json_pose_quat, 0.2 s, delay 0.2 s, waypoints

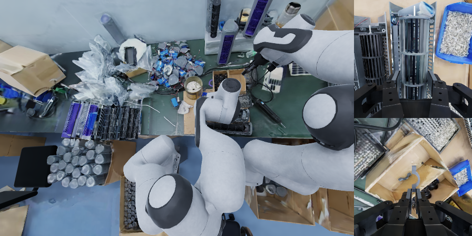R 509 -231 171, -6 39 -92, -72 63 31, 6. L 288 -82 121, -1 1 -100, 100 -10 -1, 39. Camera 47 31 939, 22 18 -96, 4 -98 -17
{"right": {"position": [0.509, -0.231, 0.171], "rotation": [0.050, -0.388, 0.900, 0.192], "gripper": 0.006}, "left": {"position": [0.288, -0.082, 0.121], "rotation": [0.006, -0.740, -0.673, 0.001], "gripper": 0.039}}

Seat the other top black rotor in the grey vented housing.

{"right": {"position": [0.509, -0.230, 0.171], "rotation": [0.051, -0.388, 0.900, 0.192], "gripper": 0.000}, "left": {"position": [0.292, -0.086, 0.121], "rotation": [0.002, -0.738, -0.675, 0.000], "gripper": 0.000}}
